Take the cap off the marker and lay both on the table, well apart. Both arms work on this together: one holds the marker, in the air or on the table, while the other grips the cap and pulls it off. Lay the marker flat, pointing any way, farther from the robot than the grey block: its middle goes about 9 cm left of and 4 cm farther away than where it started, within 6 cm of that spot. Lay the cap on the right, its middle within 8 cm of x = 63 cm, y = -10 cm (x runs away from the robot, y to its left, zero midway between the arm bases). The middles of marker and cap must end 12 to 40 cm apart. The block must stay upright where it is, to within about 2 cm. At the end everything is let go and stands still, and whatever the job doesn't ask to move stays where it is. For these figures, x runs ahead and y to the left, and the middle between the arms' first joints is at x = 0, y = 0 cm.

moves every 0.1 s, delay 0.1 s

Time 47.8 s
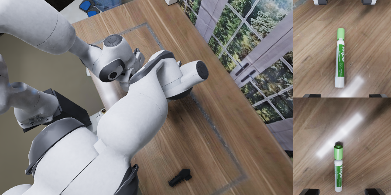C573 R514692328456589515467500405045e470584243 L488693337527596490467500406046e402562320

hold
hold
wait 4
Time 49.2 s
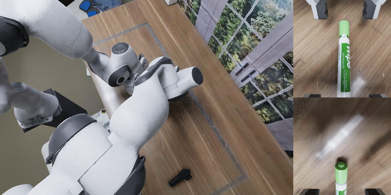C573 R514706330456588515466500406045e473593247 L493707337527596490466500406046e413572326

R501512500500501500500 L504511499500501500500
R501508500 L503508500
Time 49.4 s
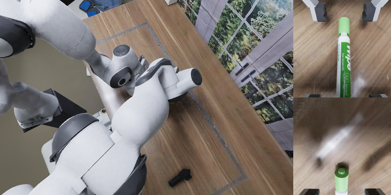C573 R514710330456588516466500406045e474594247 L494710337527596490466500406046e415574327

R500506500 L503507500
R500507500 L502507500
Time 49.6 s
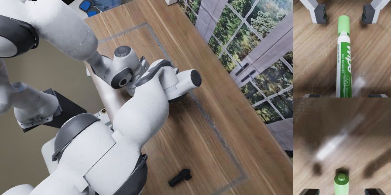C573 R514710330456588516465500406045e474595247 L494711337527596490466499406046e416575327

R500508500 L503507499
R501505500 L502504499
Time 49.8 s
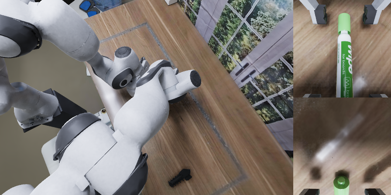C573 R514712330456588516465500406045e475596248 L495712337527596490466499406046e417576327

R501502500 L501502500
R501502500 L501502500
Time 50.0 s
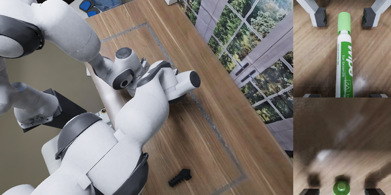C573 R514713330456588516465500406045e475597248 L495713337527596490466499406046e417577328

R500502500500500500493 L501502500500501500493
R500502500500500500493 L501502500500501500493
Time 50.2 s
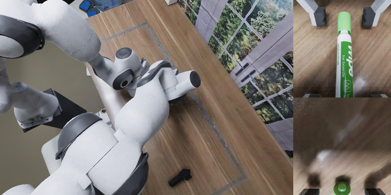C573 R514713330456588516465500406040e475597248 L495713337527596489465499406039e418577328

R500500500500500500486 L500500501500500500486
R500500499500500500486 L500499500501500500486
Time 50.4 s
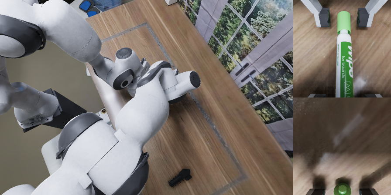C573 R514713330456588516465500406024e475597248 L495713337527596489465499406024e418577328

R500500499500500500486 L500499500501500500486
R500500499500500500490 L499500499500500500488
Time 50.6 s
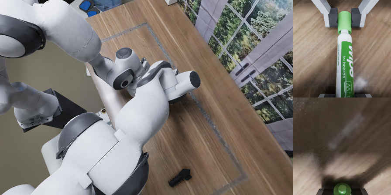C573 R514713330456588516465500406017e475597248 L496713336527596490465500406020e418577328

R500499500500500500489 L499500501500500500488
R500499500500500500490 L499500501500500500489
